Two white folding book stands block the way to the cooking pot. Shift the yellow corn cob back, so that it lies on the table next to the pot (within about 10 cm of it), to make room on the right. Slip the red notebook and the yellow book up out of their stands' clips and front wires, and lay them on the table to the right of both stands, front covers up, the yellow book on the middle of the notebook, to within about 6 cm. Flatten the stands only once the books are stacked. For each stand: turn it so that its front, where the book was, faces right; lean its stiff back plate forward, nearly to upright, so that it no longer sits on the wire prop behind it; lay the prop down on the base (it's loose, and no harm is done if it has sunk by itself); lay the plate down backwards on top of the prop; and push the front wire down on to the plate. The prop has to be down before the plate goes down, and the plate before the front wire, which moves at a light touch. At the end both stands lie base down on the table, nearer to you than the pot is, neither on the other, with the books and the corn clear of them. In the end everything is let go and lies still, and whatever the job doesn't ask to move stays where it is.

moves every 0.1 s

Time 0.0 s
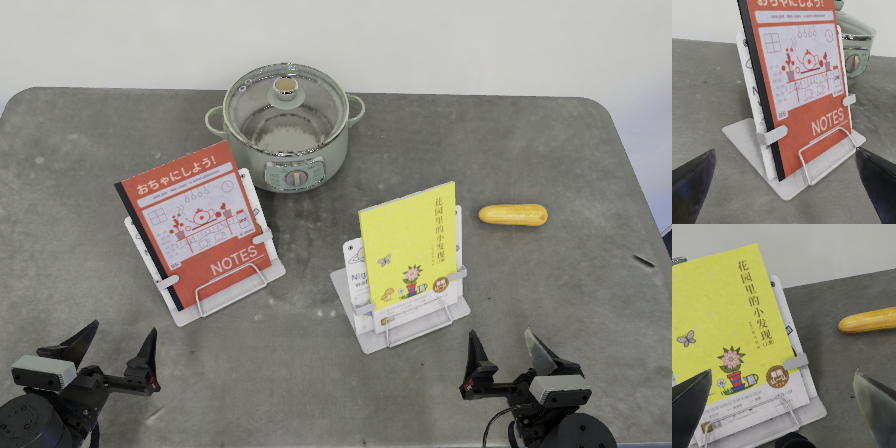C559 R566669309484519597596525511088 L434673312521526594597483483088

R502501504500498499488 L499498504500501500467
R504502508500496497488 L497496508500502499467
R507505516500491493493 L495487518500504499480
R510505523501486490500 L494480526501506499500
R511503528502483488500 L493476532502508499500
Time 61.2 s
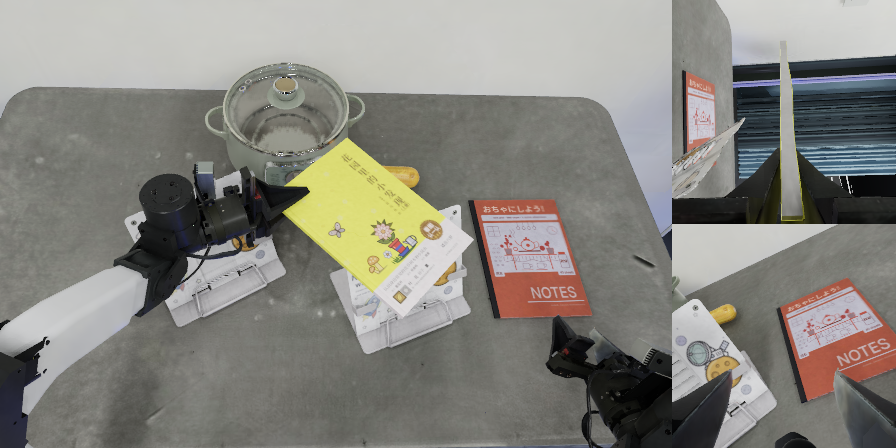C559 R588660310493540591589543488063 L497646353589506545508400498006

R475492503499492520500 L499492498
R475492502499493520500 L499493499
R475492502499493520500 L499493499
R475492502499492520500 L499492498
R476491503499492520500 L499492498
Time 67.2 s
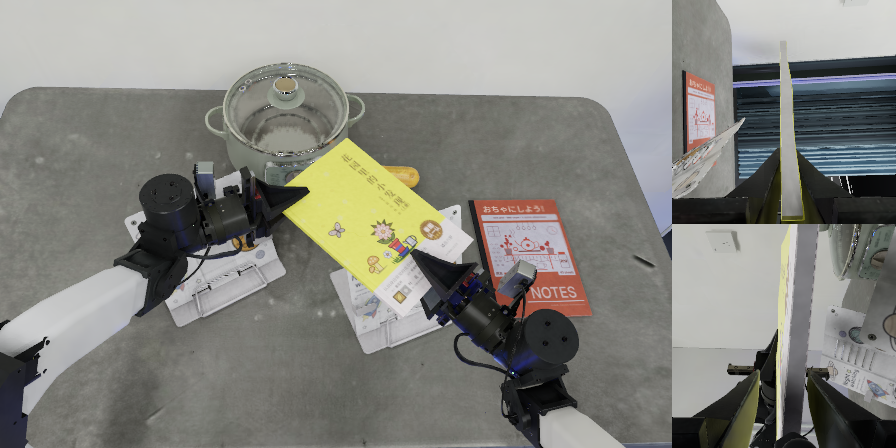C559 R533647327428493569493600502023 L497646353589506545508400498006

R500499502501500500471 L499493499
R500499501501500500484 L499492499
R500497500501500500495 L499493498
R500497500501500499495 L499493498
R500498501501500499495 L499493498
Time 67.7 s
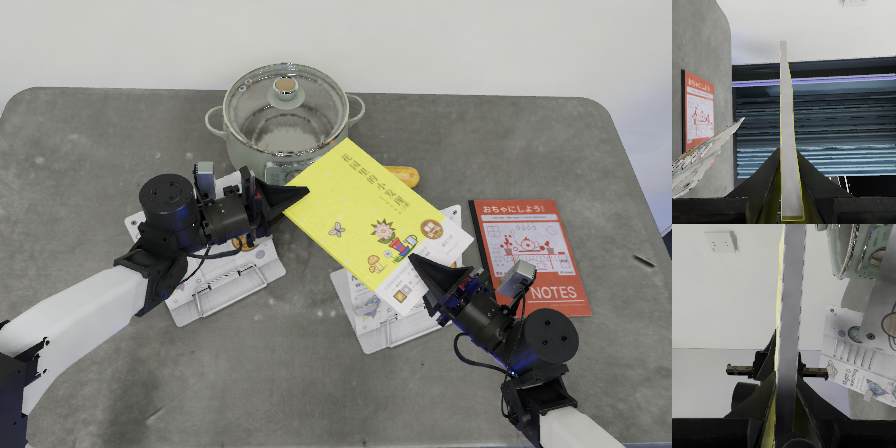C559 R533647327428493569492600502006 L498645353589506545507400499006

R500498501 L499493499
L499493499
L499493499
L499493498
L499493499
L499494499
L499495499
L499495499
L499495499
L499496499
L499496499
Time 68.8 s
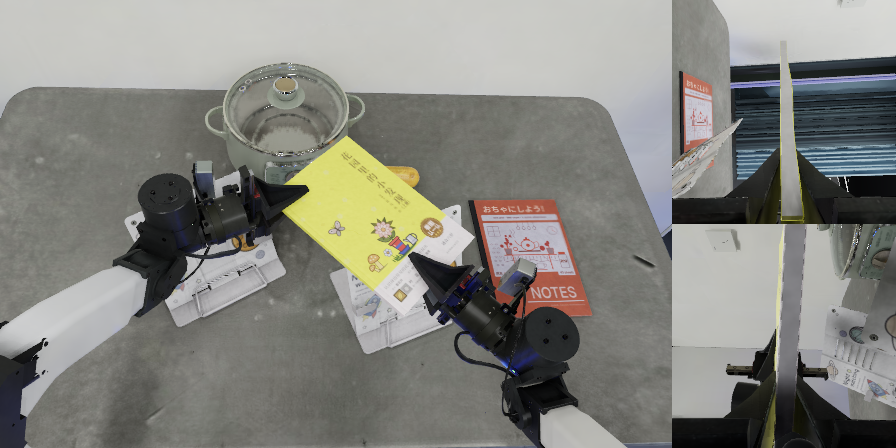C559 R533646328427493568493600503006 L497645353589505545507400498006

L500496499
L500496499
L499497499
L499497499
L500496499
L500497499
L499497499
L499497499
L500497499
L500497499
L499497499
L499497499
L500497499
L500497499
L499497499501500500540
L499497499501500500540
L500497499501500500539
R500496500 L500499499501500500519
R500495500 L500500499500501500506
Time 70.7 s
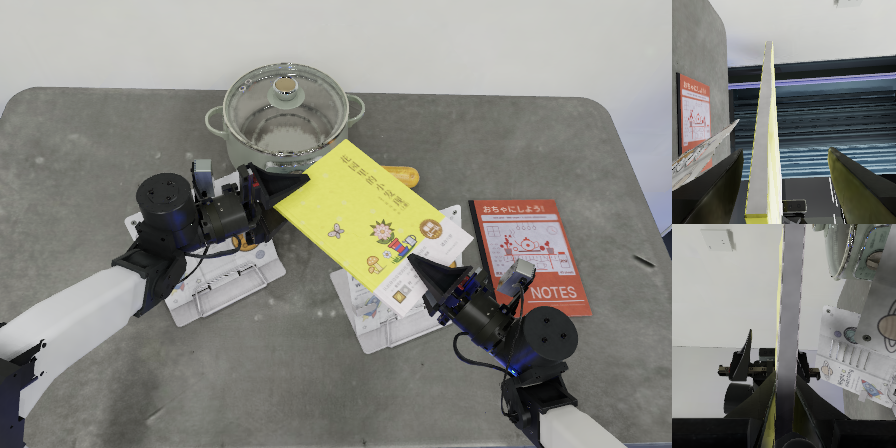C559 R533648328427495568495600502006 L497643352589504545507400497054

R500496500
R500496500
R500496500
R500496500 L493501496
R500496499 L486501492
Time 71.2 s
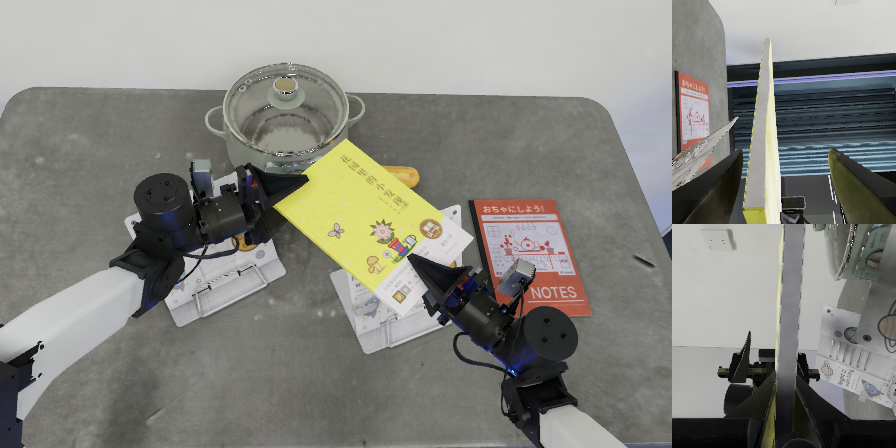C559 R533647328427495568495600502006 L496643351590504544506400497054

R500496500 L476501487
R500496500 L469501484
R500497500 L472501485500501501500
R505496501500503502495 L475503487501503505500
R510495503499505501495 L476506489502504509500
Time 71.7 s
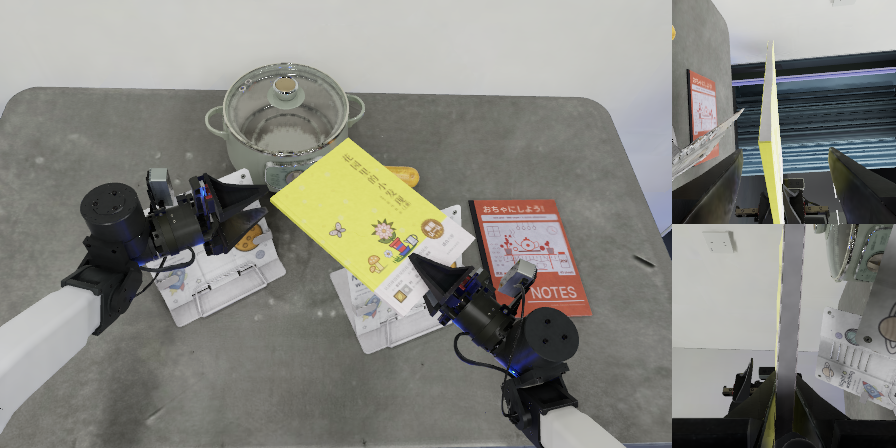C559 R534647328429494570494600502006 L482642346590506544509401495054

R521494507497511500495 L481509495504507513500
R529494510495515499495 L487510501505508517500
R535493513495518499495 L492511502505509518500
R537494513495519498495 L492515502504509518500
R525496508496513499495 L495513501502507513500
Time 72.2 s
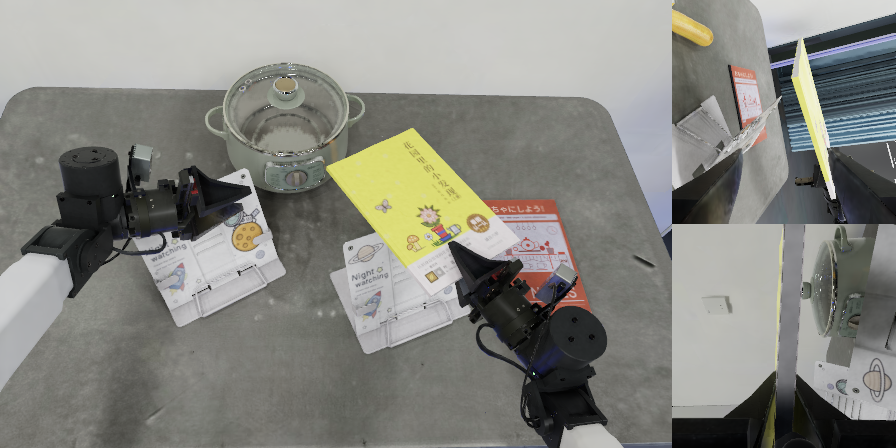C559 R548645332448502586497600496006 L476644347590525535531406485054

R526498507497511499495 L495512500502506512500
R531498508496512498495 L494511502504507513500
R529496508497512498495 L494510502503506512500
R529497508497511498495 L493512502503506512500
R533500509497511499495 L493511502503506513500
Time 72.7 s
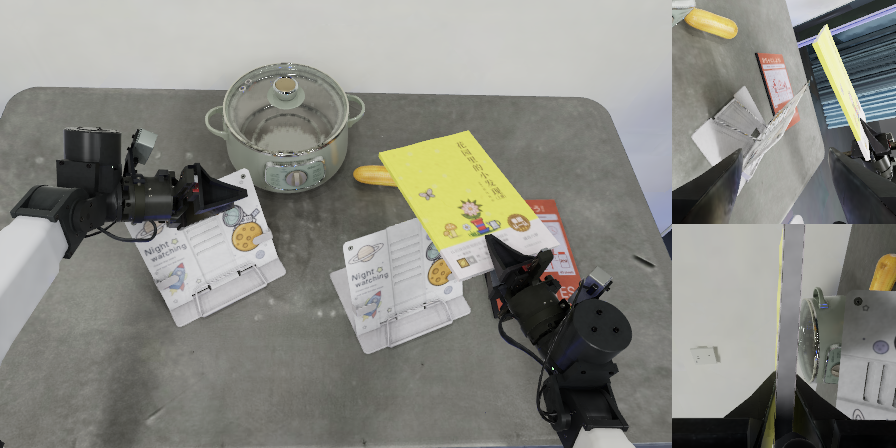C559 R562646336466509593499599490006 L474646349588539528546414476054

R535501509497511499495 L493511502503506513500
R534503509497509499495 L493511502503506513500
R534505509497508499495 L492512502503506513500
R533505509498507499495 L492511502503506513500
R530510509498506499495 L492511502502506513500
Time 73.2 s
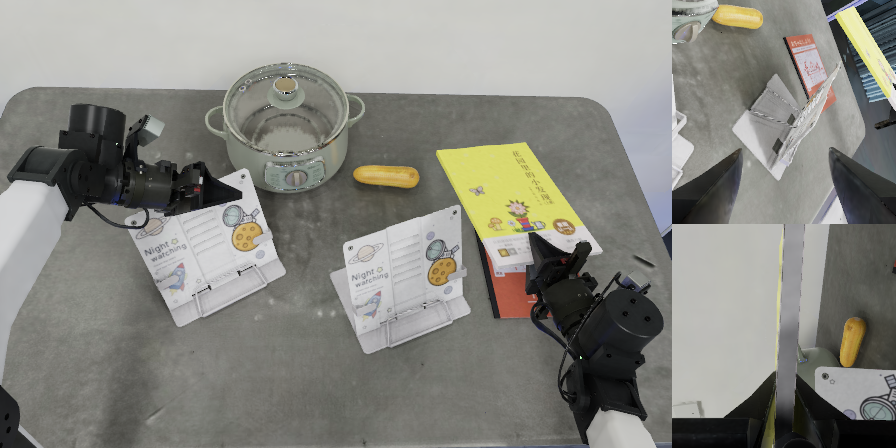C559 R580652340482518597499598482006 L471649351581554523558427465054

R528514509498505499495 L493511502502506513500
R526515509498504499495 L493512502502506513500
R522519508498503499495 L493511502502506513500
R519523507498502499495 L493511502503506513500
R518526507498502499495 L493511501503506513500
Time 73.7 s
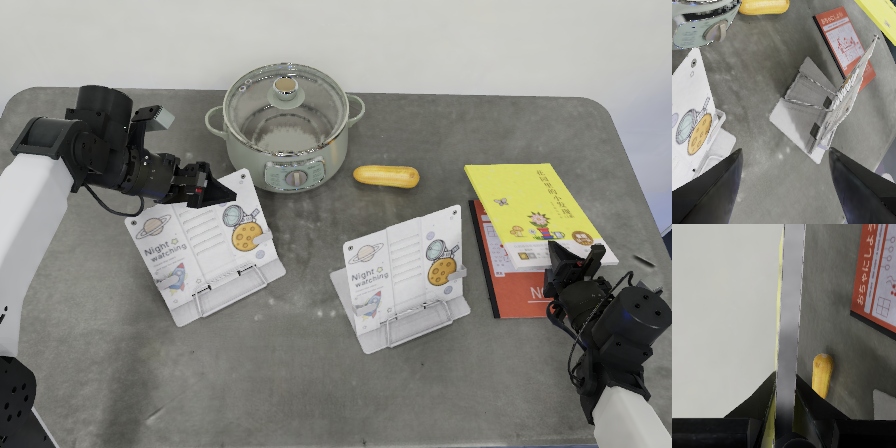C559 R592664344490526596498597474006 L467651354571567520568442455054

R510513505 L496508500501504509500
R509513505500501499495 L495508500500504509500
R512520507500501498495 L494509501501505510500
R516530507498502499495 L493511502502506512500
R510516504 L496509500500505508500
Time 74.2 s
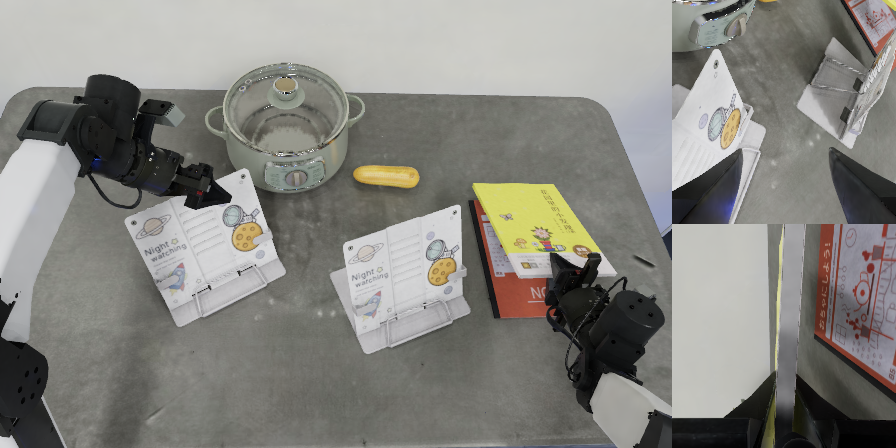C559 R598677346494531595498595468006 L465653355562576519572455447054

R508514505500500499495 L495508500500505509500
R510521506500500498495 L493509501501506512500
R510525506499501499495 L494510501502506512500
R507520504 L492511502502507514500
R505519504501500499495 L490511504503507517500
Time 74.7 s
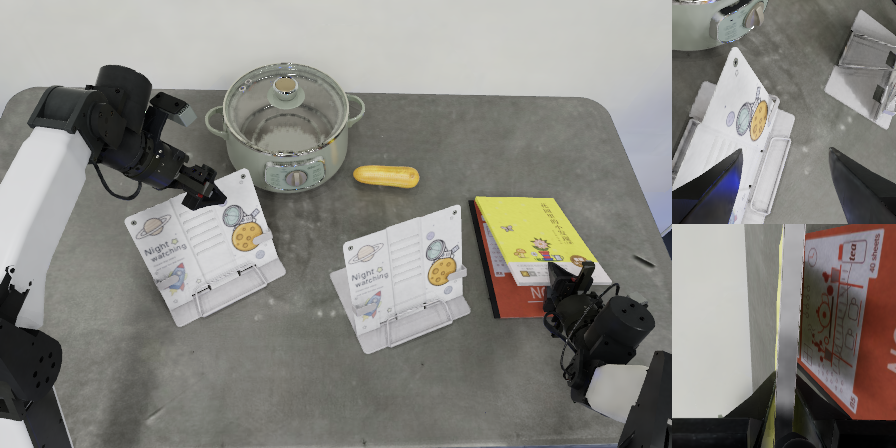C559 R603688348496534594499594466006 L462655357549585519574472439054

R502514502 L489512504504508519500
R500508501 L489513504504509519500
R499506499 L488512505503509519500
R499504499 L488512504503509519500
R498504499 L489512503503509518500
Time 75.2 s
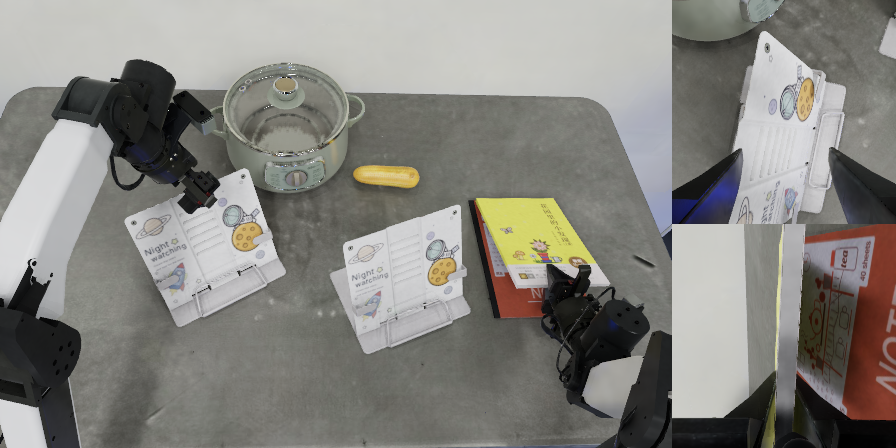C559 R603691348496533594500595467006 L457659360525594522568499427054

R498504499 L490511503503508516500
R499503499 L492509503502505513500
R499504498 L494509503501504511500
R498504498 L494510503501505510500
R498503499 L494509503502505510500
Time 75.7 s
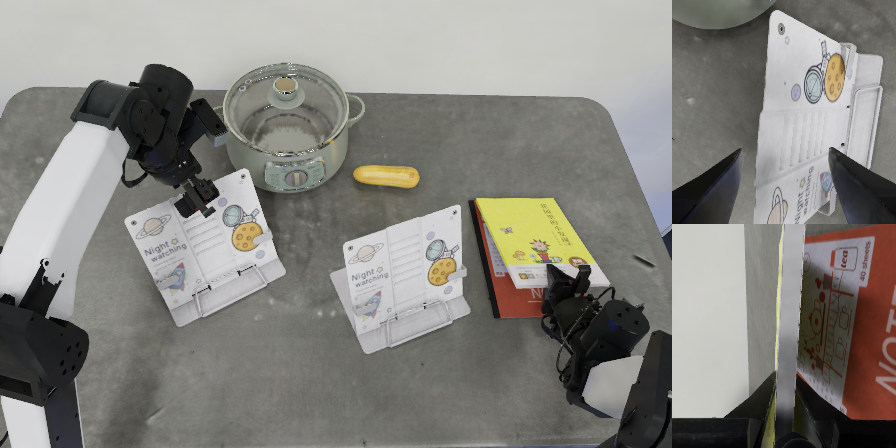C559 R603691348496533594500595467006 L454662362509596526560515421054

R499503499 L495508502501503508500
R499504499 L497505501501503506500
R498504499 L497504501501503506500
R498503499 L498503500500502504500
R499504499 L499502499
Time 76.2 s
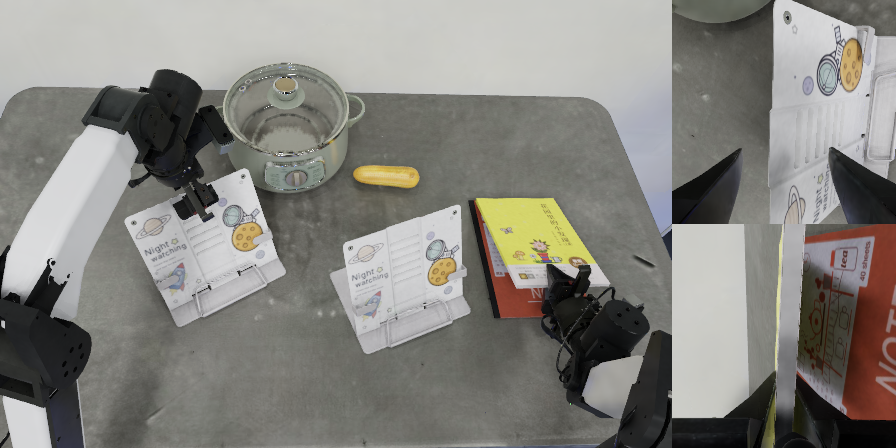C559 R603691348496533594501595467006 L453663363502596528555522419054

R499504499 L500502498
R498503499 L500502498
R498503499 L500502498
R498504499 L500502498
R499504499 L500502498
R499503499 L500502498
R498503499 L500502498
R498504499
R499504499
R499503499
R498503499
R498503499
R499504499
R499504499
R498503499
R498503499
R499504499
R498504499
R498503499
R499503499
R499503499
R498504499
R498504499
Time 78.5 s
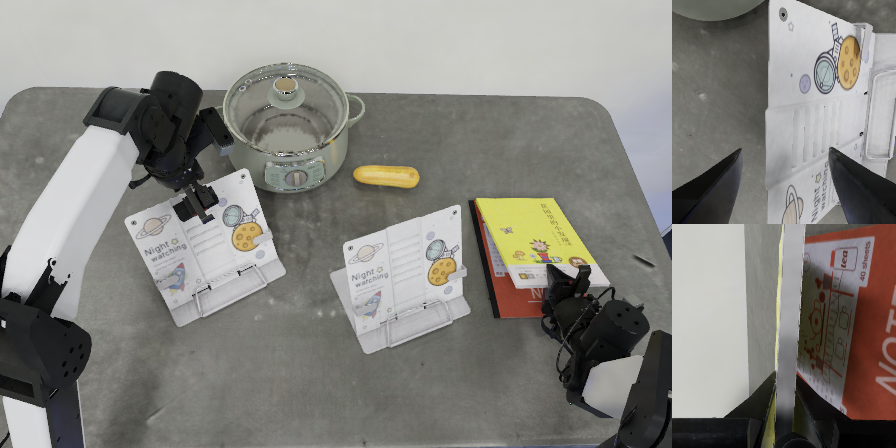C559 R603691348496532595501595468006 L453664363502596527554522419054

R498505499496501502540 L500502501500500500493
R499506500493501502540 L499504502500500500493
R499509502487500501540 L499508504
R499511504483500500540 L498512506
R498515503479500501538 L497513507
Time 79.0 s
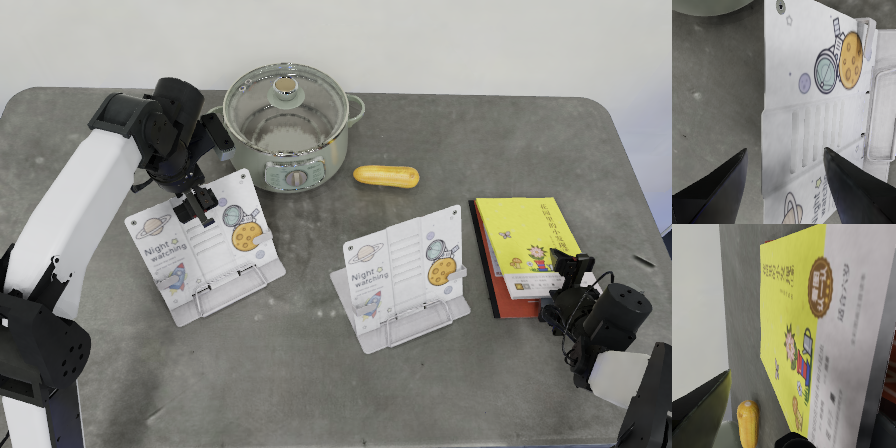C559 R604692350497546589501589454072 L452668363501597526554521419048

R498518501476501501523 L497513507
R498518497477501501508 L498509506
R498517493479500501500 L499506505
R499513481485500501500 L500502504
R499510472490500501500 L500500503
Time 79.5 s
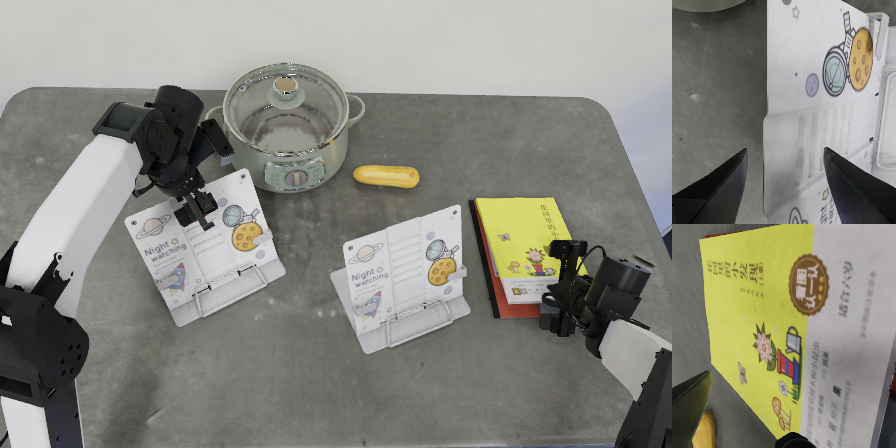C559 R603697348497568573502573432087 L451672364501597526554521419048

R499506464494501501500 L500499502
R499504462497501501500 L500499502
R499498463 L500500502
R499493465 L500500502
R498482473498499502500 L500499502
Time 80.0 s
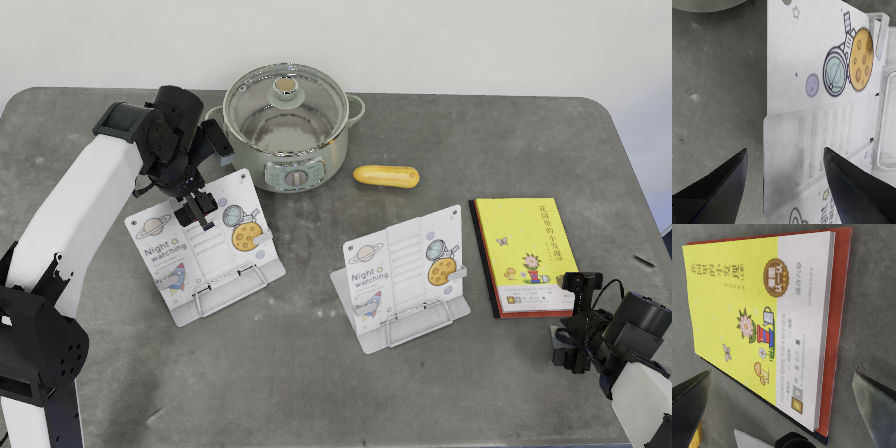C559 R604693332498569572502572431088 L451672364501597526554521419048

R496475479497499502500 L500499502
R496481487497499502500 L500499502
R497481490497499500500 L500499502
R497476491498498497500 L500499502
R499477491500496490500 L500499502
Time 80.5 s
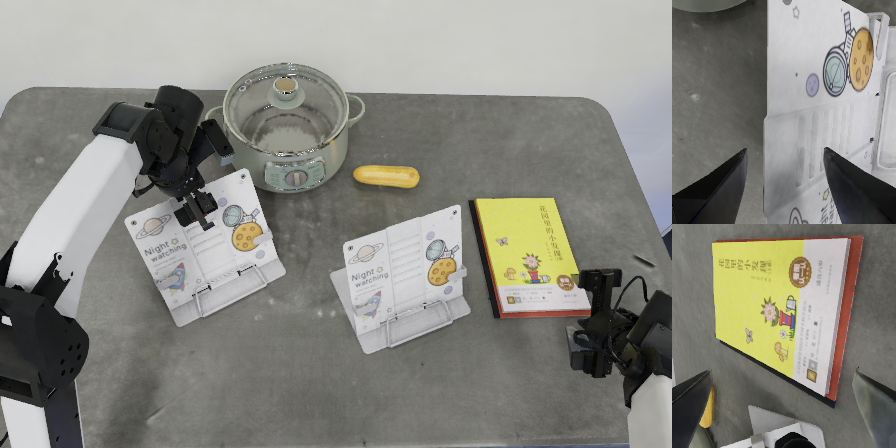C559 R604680328499569573508572431088 L451672364501597526554521419048

R500487489500494486500 L500499502
R500495487499493484500 L500499502
R499497487500493482500
R500497487500493481500
R501495489501492481500
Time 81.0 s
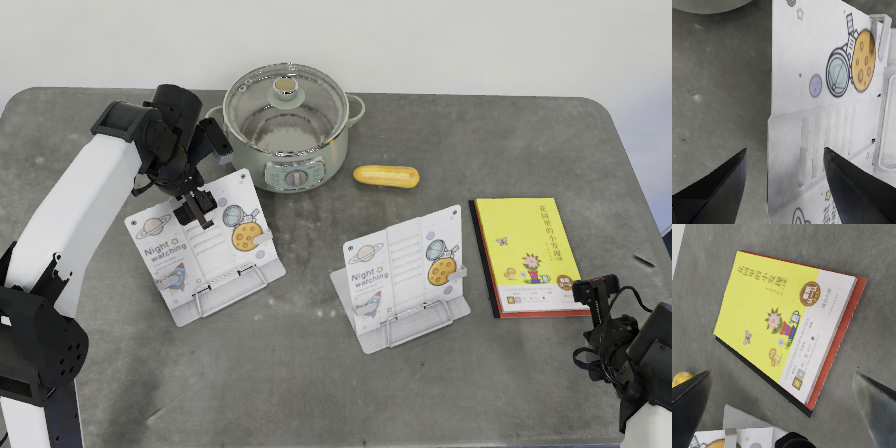C559 R604675323510565575536568436088 L451671365501596527555522419048

R501494490501492481500
R500495489501492481500
R501495489501493481500
R501494489501492481500
R501494490502492481500
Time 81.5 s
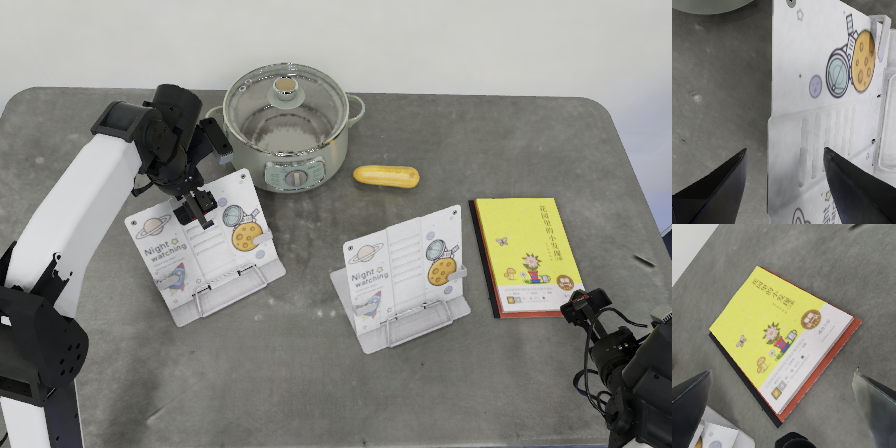C559 R604671318519557580564555446088 L451671365501596527555522419048

R501494490502492481500
R501494490502492481500
R501493490502492481500
R499494490502492481500
R498494490502491481500
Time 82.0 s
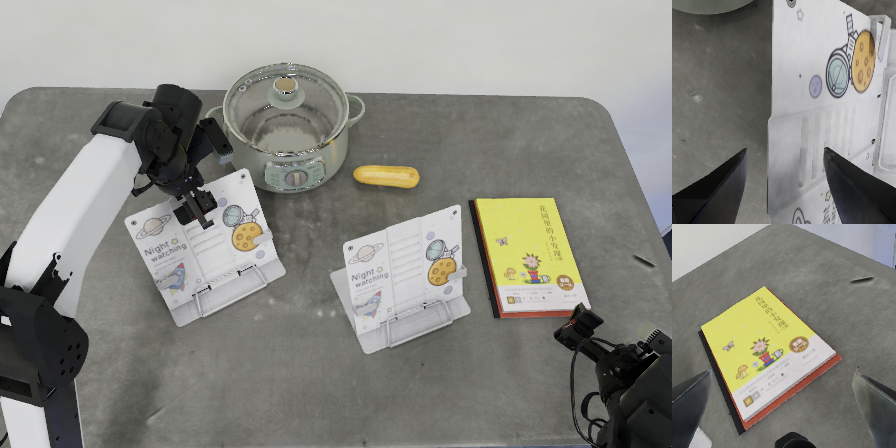C559 R605668313526546585584532457088 L451671365501596527555522419048

R498494491501491482500
R498494493501492484500
R498496495501494489500
R498497495501494490500
R498497494501494490500
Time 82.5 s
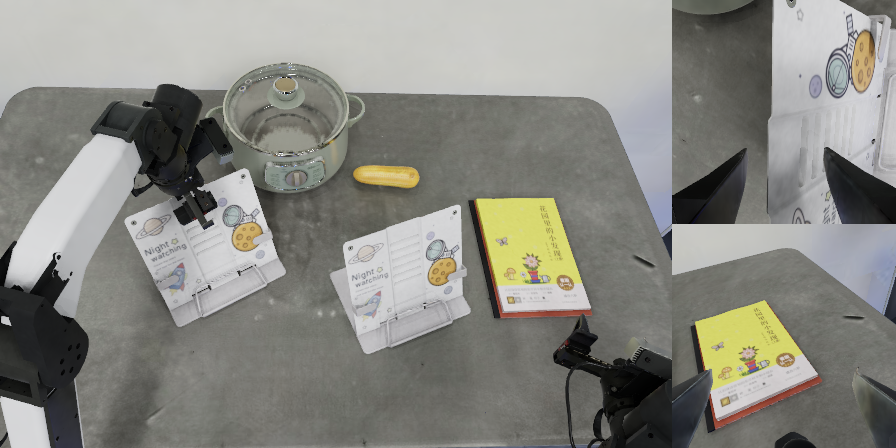C559 R605665310528538588593512466088 L451671365501596527555522419048

R497497494501494490500
R497498496501495492500
R497499497501496494500
R497500498501497497500
R497501499
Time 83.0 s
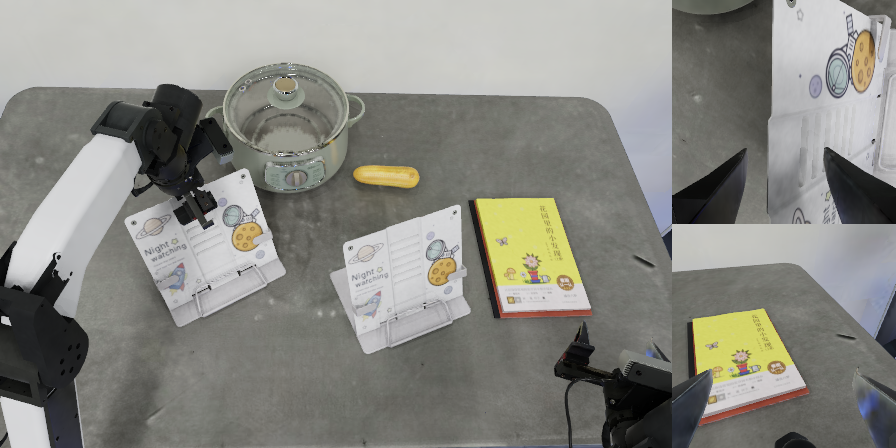C559 R605664308527533591596500471088 L451671365501596527555522419048

R497501500
R498502500
R498502500
R498502500
R497502500
R497502500
R498502500
R498503500
R498502500
R498502500
R497502500
R497502500
R498502500
R498503500
R498502500
R498502500
R498502500
R498503500
R498502500
R498502500
R498503500
R499503500
R499502500
R498502500 L500501500500501500460
R498502500 L500500500500501500460
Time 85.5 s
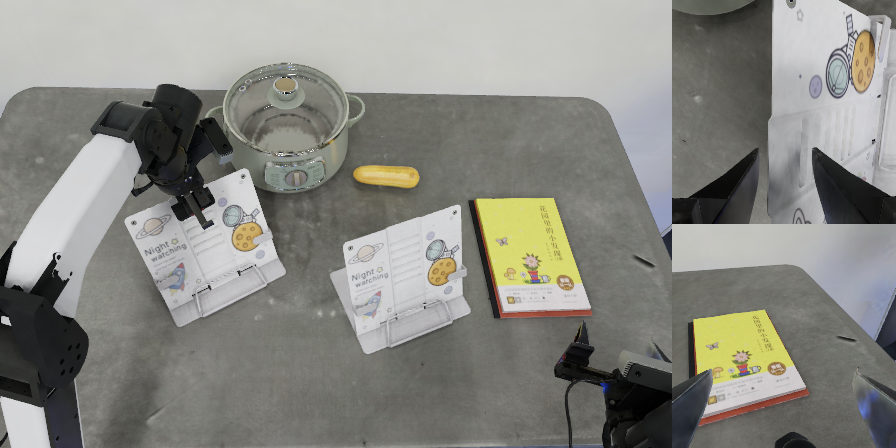C559 R605663308527532591596499472088 L451671365502596527554522419025

R498502500 L500500500500500500467
R498502500 L501501499500500500484
R499502500 L501501499500500501484
R499502500 L501501499500500501484
R498502500
R498502500
R499502499
R499502499
R498502500 L498501498500498500490
R497502500 L495500497499495500490
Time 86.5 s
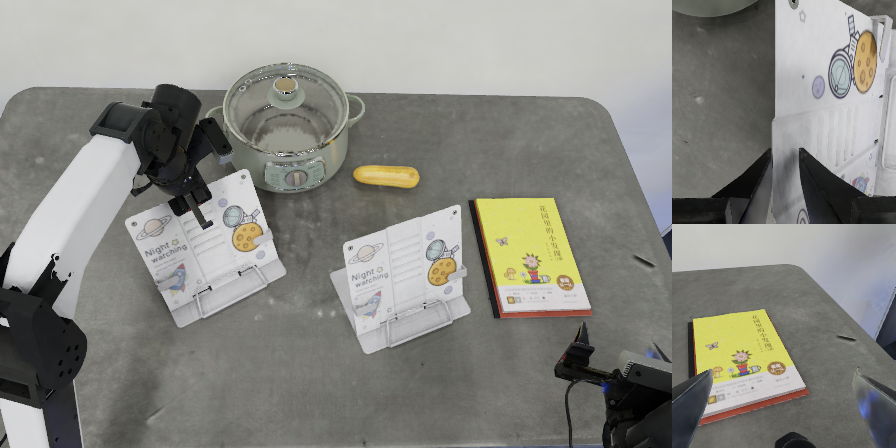C559 R605663308527532591596499472088 L451671365502596528554522419016

R497502500 L489500496499490500490
R498502500 L484500494499487501490
R498502500 L485500495500488501490
R498502500 L485500497500489501490
R498502500 L484500498500490502490
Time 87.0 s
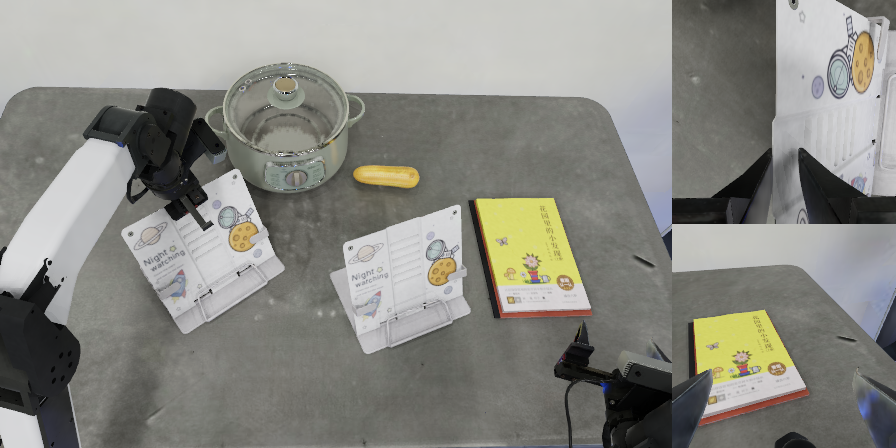C559 R605663308527532591596499472088 L449671363500596527564521426016

R499503500 L483500498500490502490
R499502499 L483500498500490502490
R499502499 L485500499500492503490
R498503500 L486500498500492503490
R498502500 L484500498501491504490
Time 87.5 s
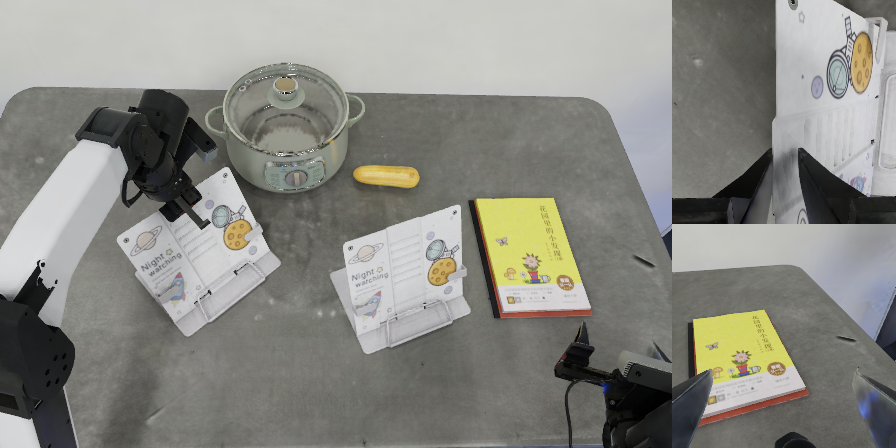C559 R605663308527532591596499472088 L446671362498596526571520432015

R498502500 L485500499501493504490
R497502500 L488499500500495504490
R497503500 L489500501500496504490
R498503500 L489500501500497504490
R498502500 L489500502501497504490
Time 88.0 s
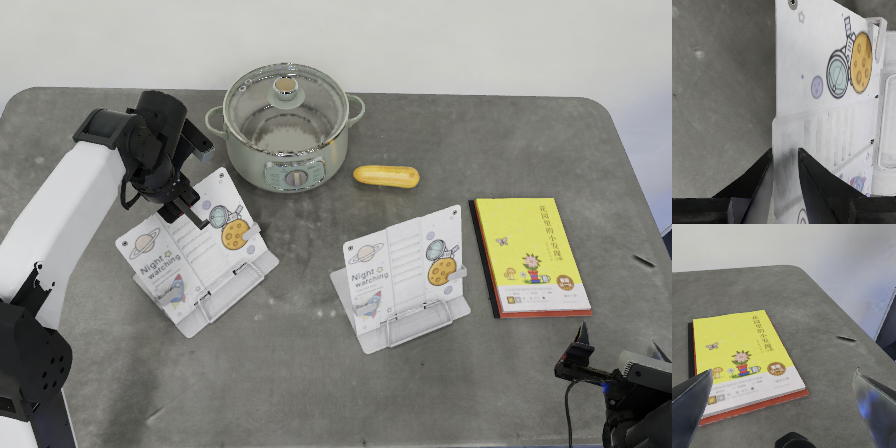C559 R605663308527532591596499472088 L445671361498596526573520434015

R498503500 L489499502501497504490
R499503500 L489500502501497504490
R499502499 L489500502501497504490
R498502500 L489500502501497504490
R498503500 L489500502501497504490
R498503500 L489500502501497504490
R498502500 L490499502500498504490
R499502499 L491499502500498504490
R499503499 L492500501500499503490
R498503500 L493499501501499503490
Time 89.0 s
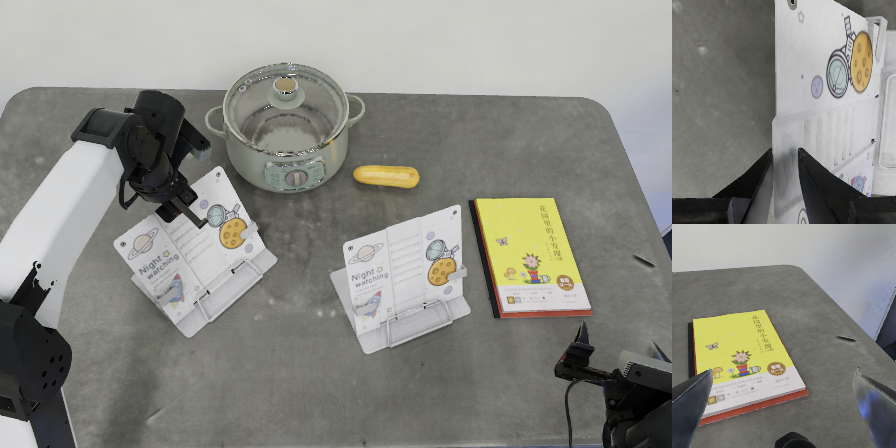C559 R605663308527532591596499472088 L444671361497596526574520436015

R497502500 L494499501501499503490
R498502500 L494500501501500503490
R498503500 L494500501500500503490
R498503500 L495500501
R498502500 L495499501
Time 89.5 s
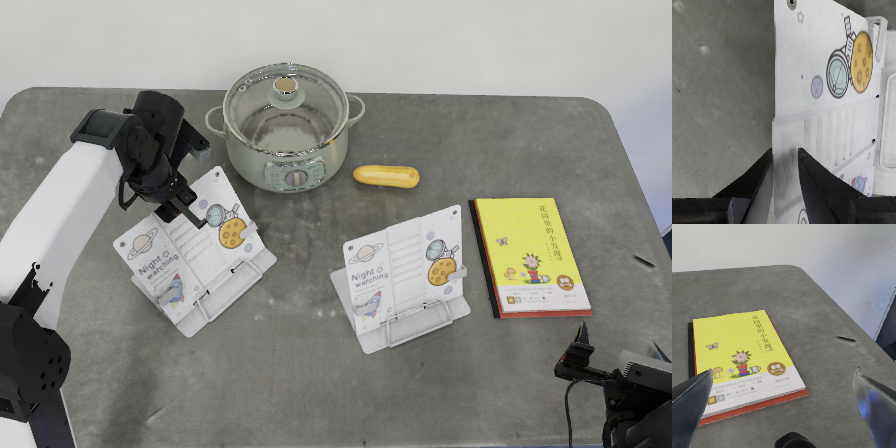C559 R605663308527532591596499472088 L444671361497596526574520436015

R498502500 L495500501
R498503500 L495500501
R498503500 L495499501
R499502499 L495499501
R499502499 L495500501
R498503500 L495500501500500503531
R497503500 L495500501500500503531
R498502500 L498500500500500501524
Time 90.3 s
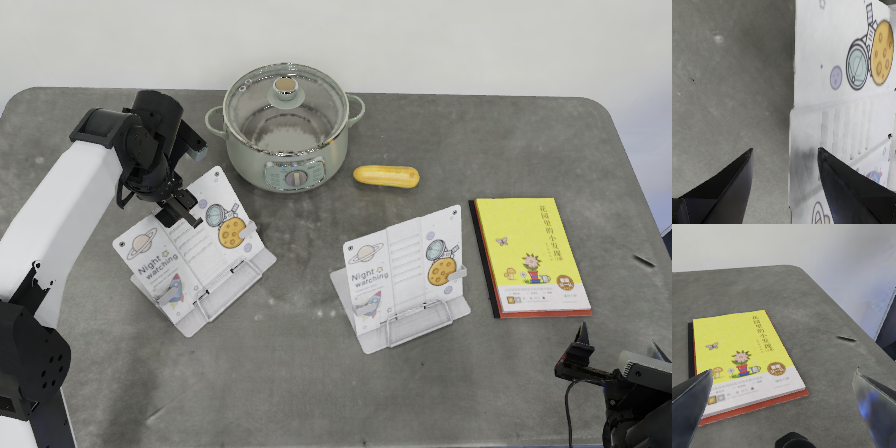C559 R605663308527532591596499472088 L440671362490596527574525438043

R498502500 L507500499499502497505
R498503500 L507500498499502496500
R498503500 L507500498499502496500
R498503500 L508500498499502496500
R499503499 L508501497499502494500
R499502499 L507501496499502491500
R498502500 L509501495499502485500
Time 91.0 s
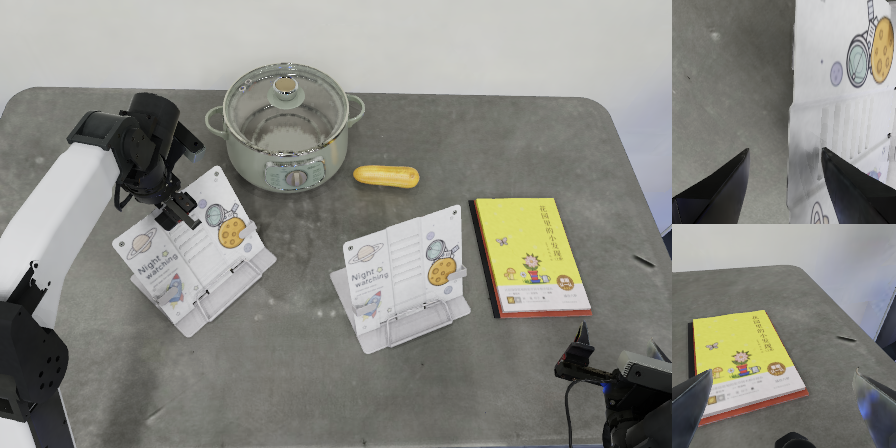C559 R605663308527532591596499472088 L440672361493596526575522438045

R498503500 L508499494500502480500
R498503500 L509499493500502477500
R497502500 L510499493500502476500
R497502500 L512498493500503476500
R498503500 L512497492501503475500
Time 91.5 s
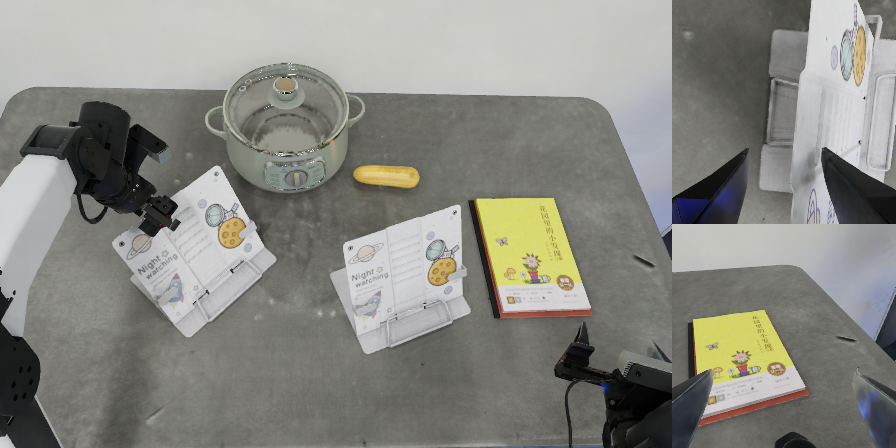C559 R605663308527532591596499472088 L438674358519595525581499442045

R498503500 L512496492501503475500
R498502500 L512495492502503475500
R499502500 L511496490502503475500
R499503499 L510495489502503475500
R499502499 L509494489503503475500
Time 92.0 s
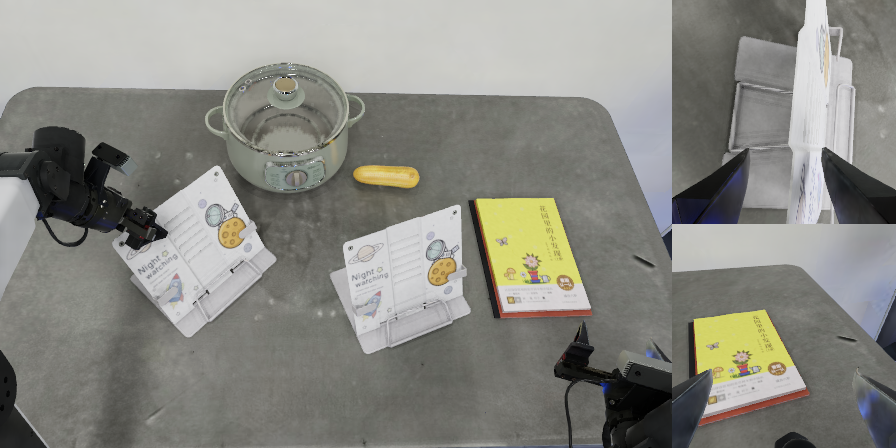C559 R605663308527532591596499472088 L437677353547584525579473444045

R498502500 L509493489503503477500
R497502500 L510492492503504482500
R497502500 L510491494504504485500
R498502500 L510491494504503485500
R498503500 L508491493503503484500
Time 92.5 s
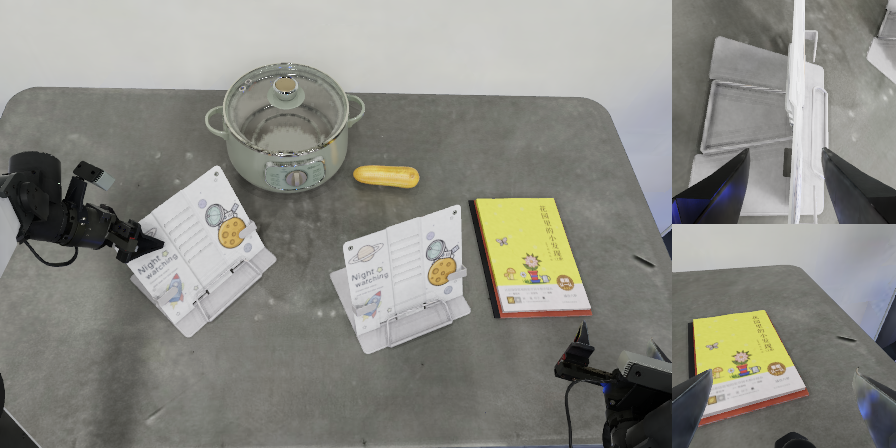C559 R605663308527532591596499472088 L437678349563574526572458445045

R498502500 L507490495503503486500
R499502499 L508490495503503487500
R499503499 L509492494503502487500
R498503500 L509491496503502489500
R497502500 L509489500503503492500
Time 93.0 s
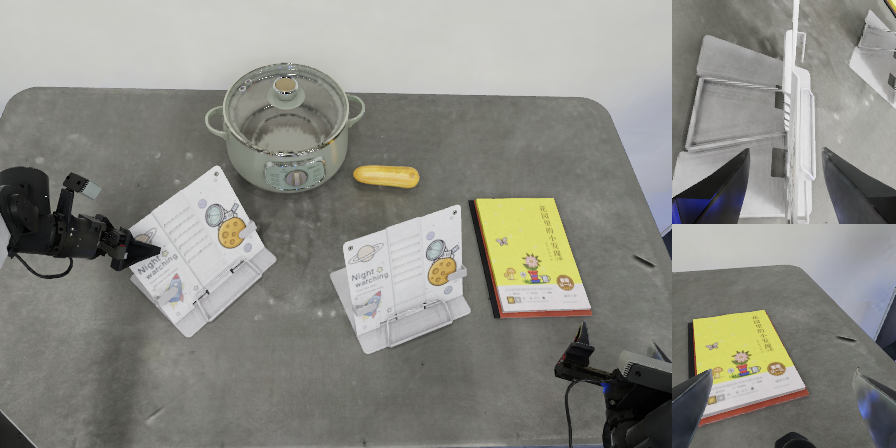C559 R605663308527532591596499472088 L436679347569567527568451446045

R498502500 L509488501504503494500
R498503500 L508488500503503494500
R498503500 L508489500503503494500
R498503500 L509489500503503494500
R498502500 L509490500502502494500
